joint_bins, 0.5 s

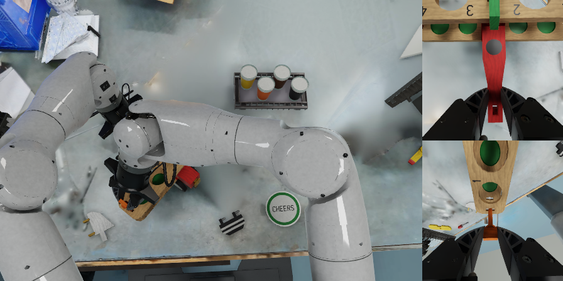R joints 20 -94 -25 -77 -116 -9 -62, 271 205 208, -38 33 -86, -65 -76 0, 23. L joints -21 -67 59 -60 -48 -30 -65, 489 209 105, -17 -19 -97, -76 65 1, 24. Camera 120 6 1026, 34 -2 -94, -5 -100 0

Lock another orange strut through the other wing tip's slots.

125 127 126 128 127 129 130 0 128 128 128 128 128 128 128 0
